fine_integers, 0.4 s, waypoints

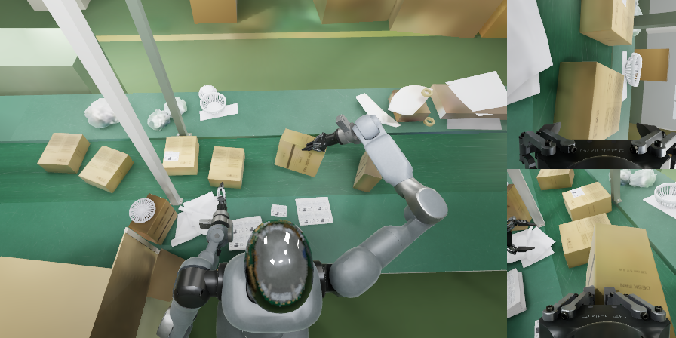R 577 -195 326, 16 71 -69, 93 -34 -13, 12. L 463 188 138, 90 1 -44, 44 5 90, 102. Camera -96 50 1336, 49 -1 -87, -3 -100 0
57686,-19542,32626,-20701,-13544,-7633,1187,46307,18774,13847,14873,15728,9439,10180

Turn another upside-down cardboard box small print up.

56966,-18209,32391,-19878,-17103,-7859,0,46312,18737,13893,14880,15742,9422,10162
